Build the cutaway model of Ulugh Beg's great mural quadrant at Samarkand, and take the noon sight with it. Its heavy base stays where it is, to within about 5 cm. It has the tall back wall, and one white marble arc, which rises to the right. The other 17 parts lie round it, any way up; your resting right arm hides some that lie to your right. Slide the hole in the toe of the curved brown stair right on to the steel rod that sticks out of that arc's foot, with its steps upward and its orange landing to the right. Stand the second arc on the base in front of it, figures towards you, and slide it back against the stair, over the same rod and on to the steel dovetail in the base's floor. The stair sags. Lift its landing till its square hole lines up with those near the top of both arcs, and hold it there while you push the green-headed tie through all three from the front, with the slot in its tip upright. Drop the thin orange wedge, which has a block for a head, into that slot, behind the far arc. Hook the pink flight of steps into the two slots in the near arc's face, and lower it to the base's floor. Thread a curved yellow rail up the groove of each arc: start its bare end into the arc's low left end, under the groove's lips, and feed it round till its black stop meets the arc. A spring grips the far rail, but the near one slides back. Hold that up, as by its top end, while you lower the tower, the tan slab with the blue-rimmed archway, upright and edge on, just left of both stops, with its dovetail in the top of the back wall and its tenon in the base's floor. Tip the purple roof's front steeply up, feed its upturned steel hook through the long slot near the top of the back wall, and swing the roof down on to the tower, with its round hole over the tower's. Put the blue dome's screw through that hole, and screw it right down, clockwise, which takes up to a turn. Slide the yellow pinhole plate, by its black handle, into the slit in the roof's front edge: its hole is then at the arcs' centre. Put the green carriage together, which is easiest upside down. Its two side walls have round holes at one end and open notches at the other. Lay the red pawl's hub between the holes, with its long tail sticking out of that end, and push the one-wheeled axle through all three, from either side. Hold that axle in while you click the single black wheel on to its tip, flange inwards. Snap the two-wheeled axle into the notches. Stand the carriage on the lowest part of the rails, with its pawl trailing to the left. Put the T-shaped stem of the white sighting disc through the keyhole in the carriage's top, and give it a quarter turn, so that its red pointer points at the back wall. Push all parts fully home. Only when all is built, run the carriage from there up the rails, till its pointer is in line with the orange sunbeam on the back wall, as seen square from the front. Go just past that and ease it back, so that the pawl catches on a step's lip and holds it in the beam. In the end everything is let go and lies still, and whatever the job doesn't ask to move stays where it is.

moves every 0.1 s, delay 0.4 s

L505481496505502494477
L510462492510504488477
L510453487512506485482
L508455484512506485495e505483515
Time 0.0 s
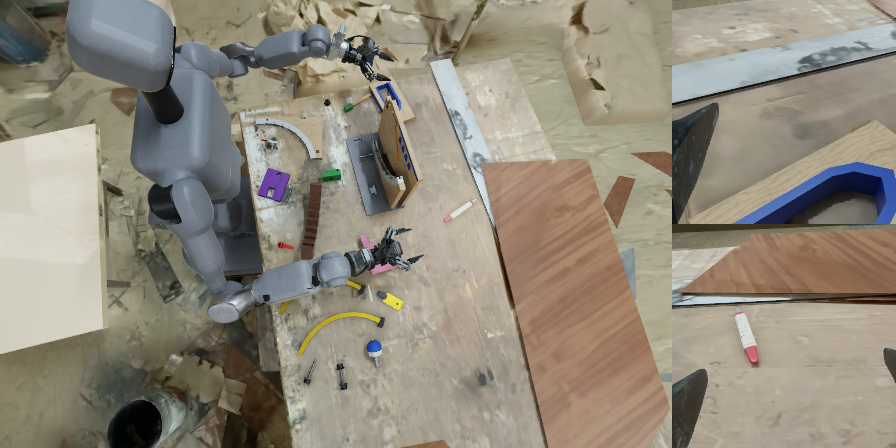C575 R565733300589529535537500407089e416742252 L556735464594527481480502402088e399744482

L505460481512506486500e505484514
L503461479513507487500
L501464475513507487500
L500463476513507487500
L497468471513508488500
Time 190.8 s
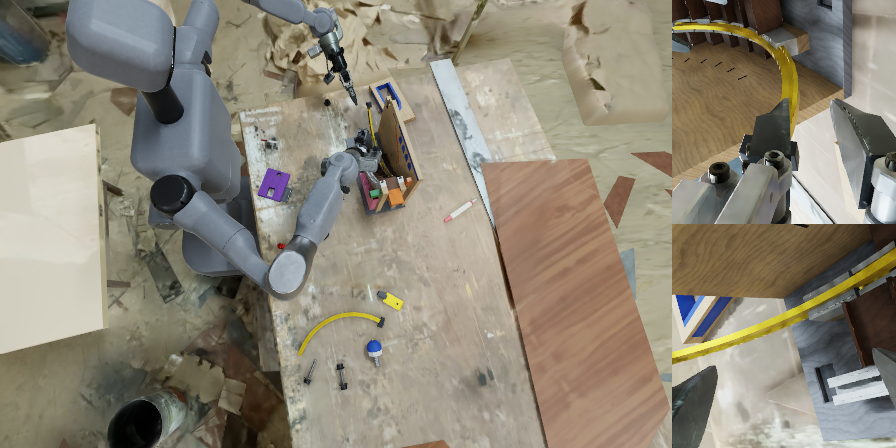C575 R530747397533563570502574432080e469686263 L521746433541551424504582557022e405678505

L498504503
L500500500
hold
L500500500500500500478
L500500500500500500478
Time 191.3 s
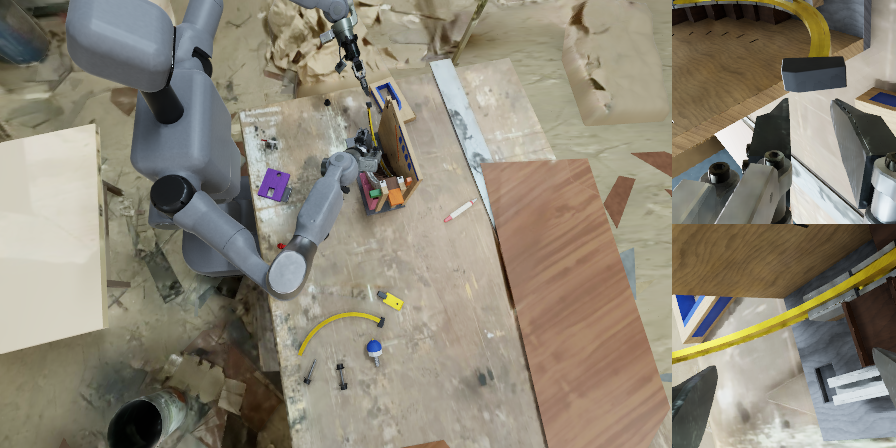C575 R530747397533563570502574432080e469686263 L529738436539557428505577563022e417659500

L500500500500500500486
hold
hold
hold
hold
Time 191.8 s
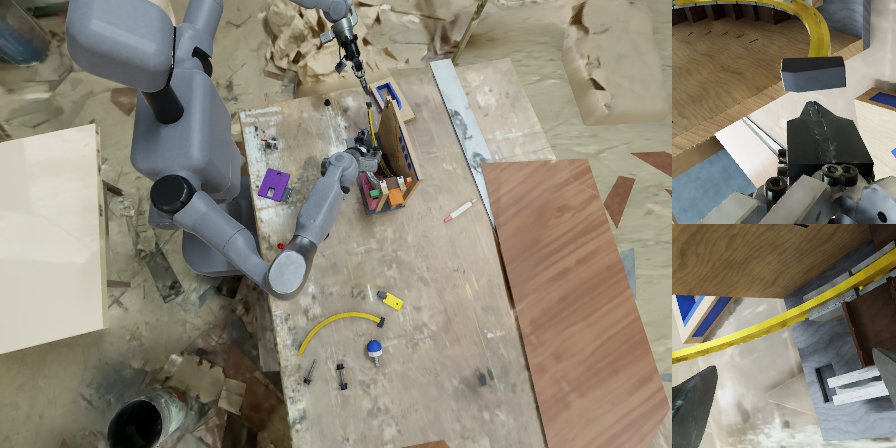C575 R530747397533563570502574432080e469686263 L529738436539557428505577563000e417659499

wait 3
L500502499
L501505498499500500500
L500508497
L500509497499499500500e509490493
L500507497e511487492
L498508497499500501500
L500507496
L501507495498500500500
L501506494e511493492
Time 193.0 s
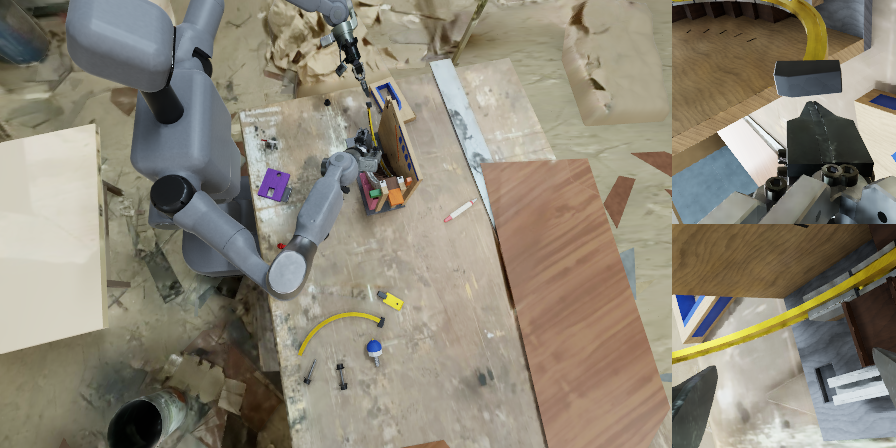C575 R530747397533563570502574432080e469686263 L529741435540556427505578562000e420658498

L501506495e513490491
L501507496499500500500
L500506495
L500508494
L501506493498500500500e512494492
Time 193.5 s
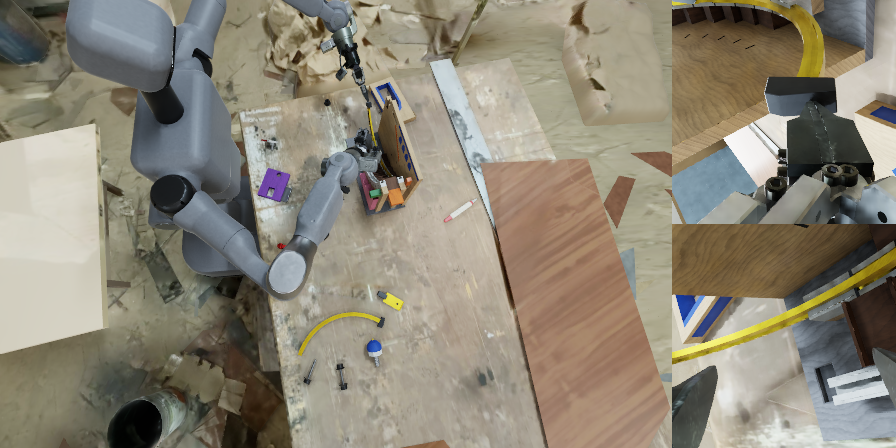C575 R530747397533563570502574432080e469686263 L530744432540554426505579560000e424656496

L500506492e513494491
L499508496
L500506495499500500500
L500507493
L500506492498501500500e511499494
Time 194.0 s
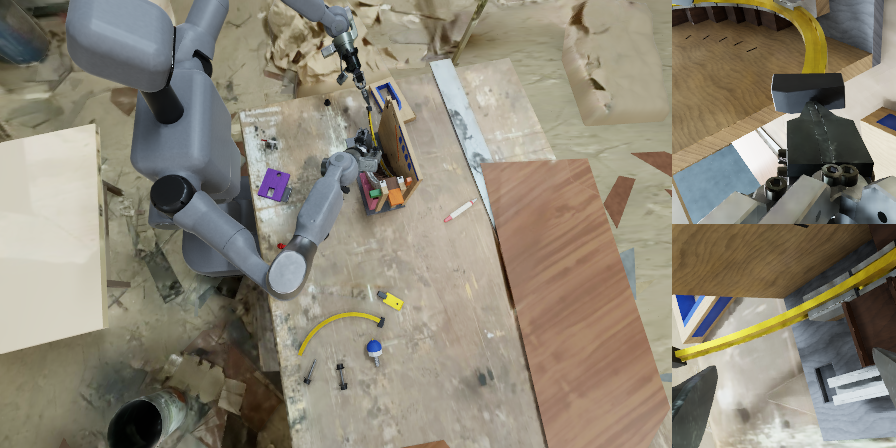C575 R530747397533563570502574432080e469686263 L531746430541551425505581558000e428654493

L501505492e512498492
L501507495499500500500
L500508495
L500508494498500501500
L500506492
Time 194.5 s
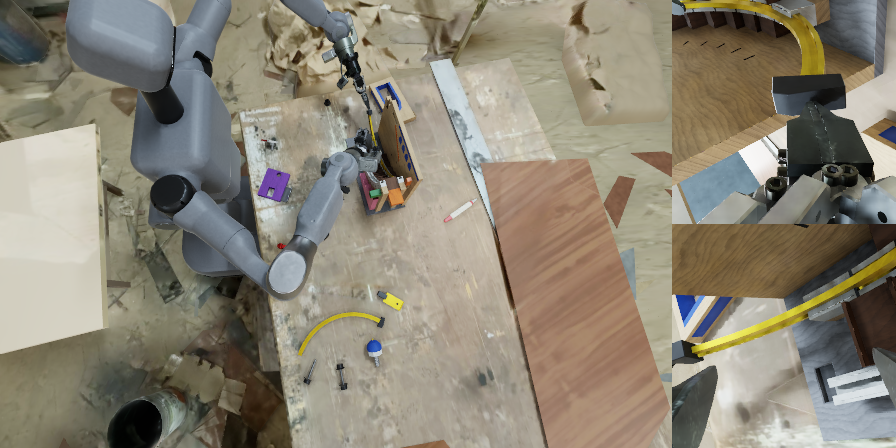C575 R530747397533563570502574432080e469686263 L531748427541550423507582557000e431654491

L501506493498500500500
L501505493
L501506493498500500500e510500494
L501505493e510500493
L500507494499500500500
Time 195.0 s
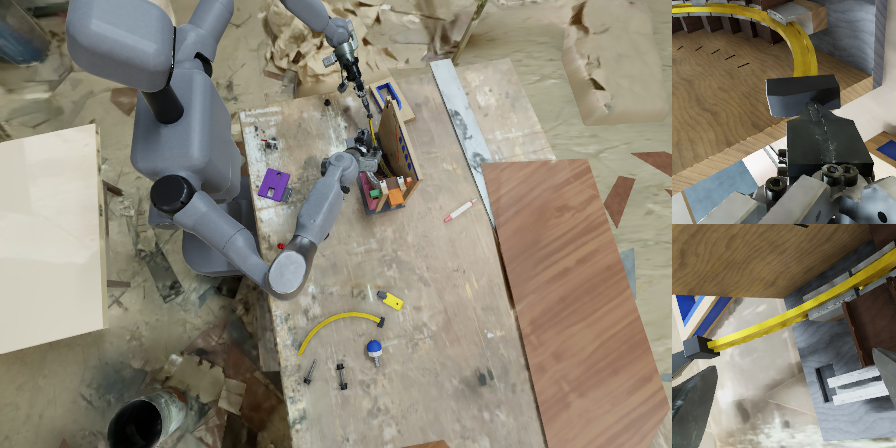C575 R530747397533563570502574432080e469686263 L532751425541548423506583555000e435655490

L500507495
L500506493498500500500
L501505492
L501505492498500500500
L501504492
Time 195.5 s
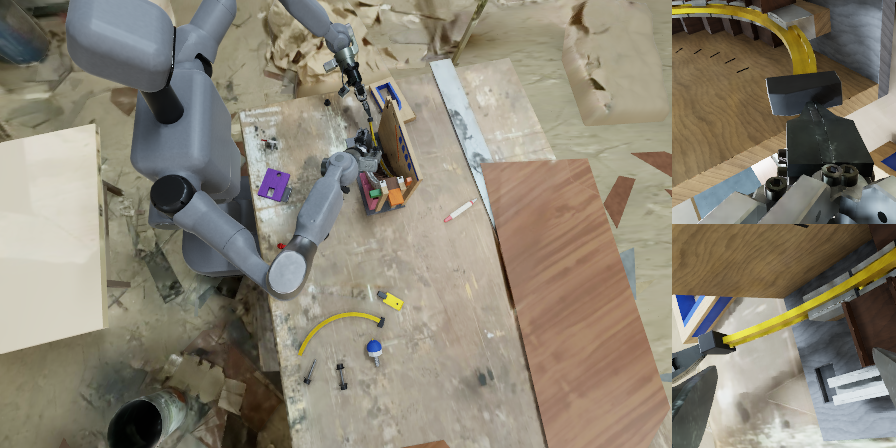C575 R530747397533563570502574432080e469686263 L533754423542546422507584554000e438656488

L501504492498500500500
L502504492498500500500
L501505492498501500500
L501504492498501500500
L502504492498500500500
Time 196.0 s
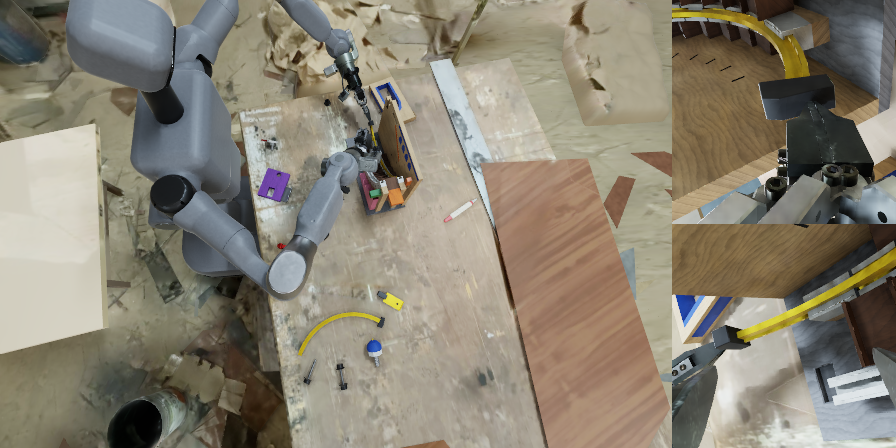C575 R530747397533563570502574432080e469686263 L533756420542544421507585551000e440659487

L502504492
L501504492498500499500
L501504492
L501504492498500500500
L502503491
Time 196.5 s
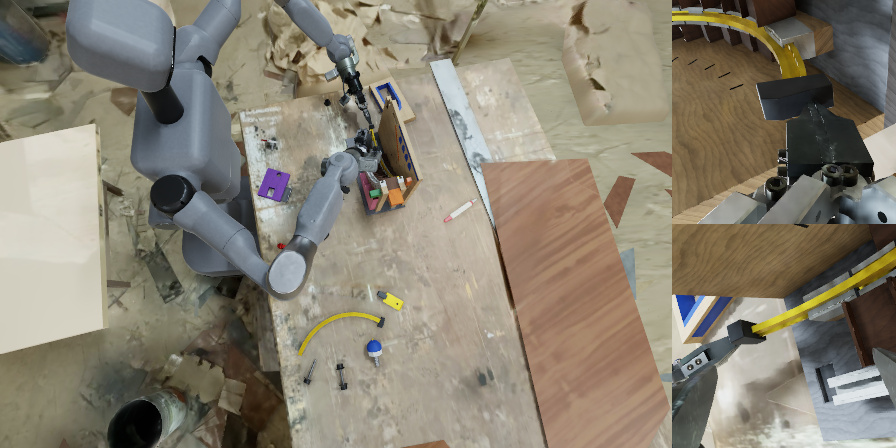C575 R530747397533563570502574432080e469686263 L534758417542542420507587549000e442661486

L502503491498500500500
L501503491
L501503491498500500500
L501503491
L501503491498501500500
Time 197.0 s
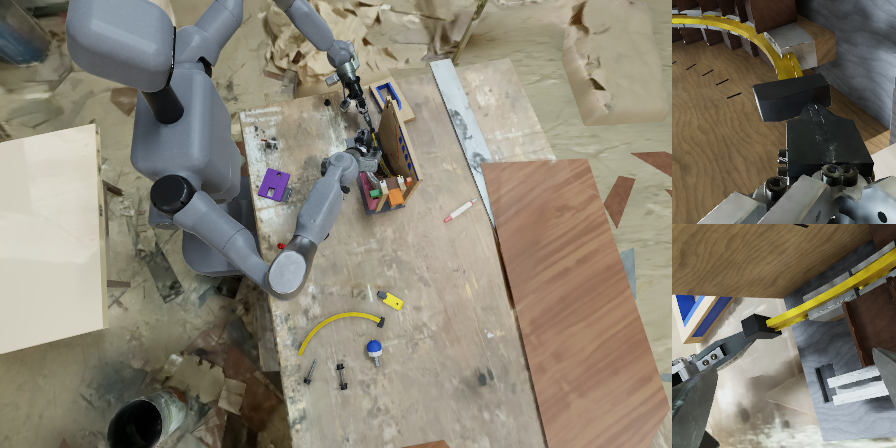C575 R530747397533563570502574432080e469686263 L535760413542540419508588547000e444663486

L502503492498501499500
L502503492
L501502492498500500500
L501501492
L501502492
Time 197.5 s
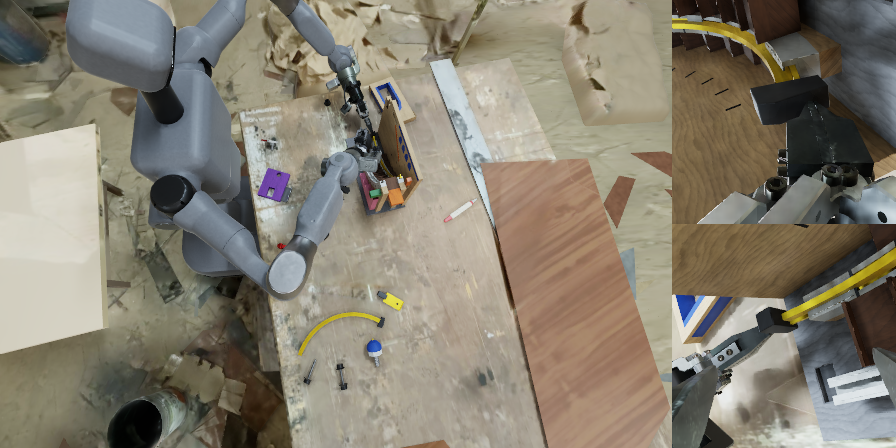C575 R530747397533563570502574432080e469686263 L536762410542537418509589545000e446665484

L502501492498500500500
L502501492
L501502492
L501501491498500499500
L501500493
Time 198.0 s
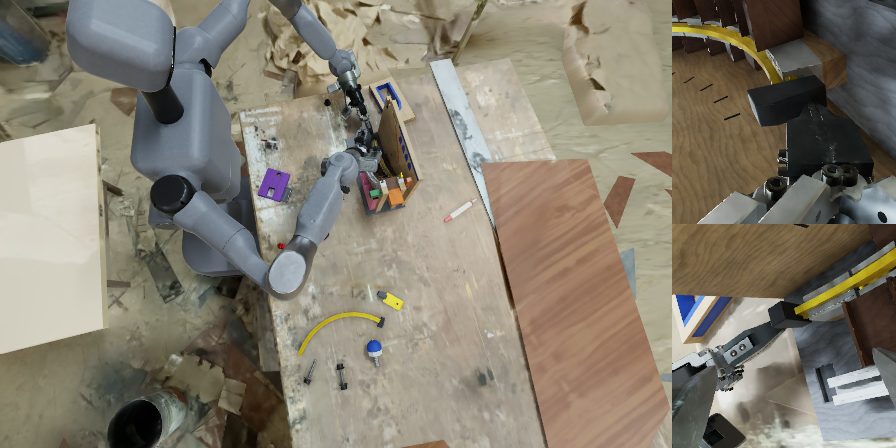C575 R530747397533563570502574432080e469686263 L536763407542536417509590543000e448667483

L500499493
L499498493
L500500500500500500500
hold
hold
